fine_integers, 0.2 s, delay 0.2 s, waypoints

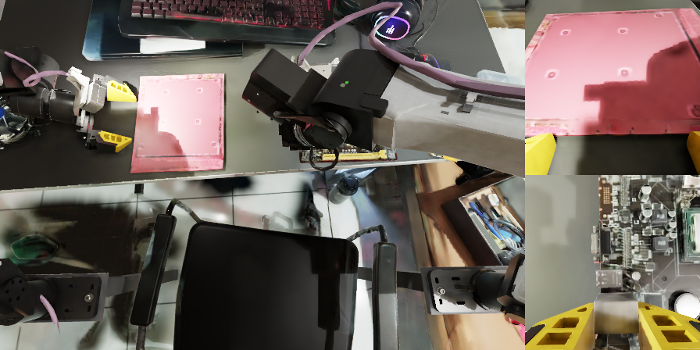R 284 -78 92, 42 -4 -91, 0 -100 5, 27. L 355 289 12, 2 -88 -47, -100 -2 0, 94. Camera 60 4 550, 29 -1 -96, -2 -100 0
28425,-7810,9243,30248,165,6589,2701,35534,28857,1167,15777,-15453,9492,9440

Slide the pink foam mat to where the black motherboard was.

29358,-8084,12326,30264,-1,7814,0,35576,29134,802,15884,-15868,9391,9440
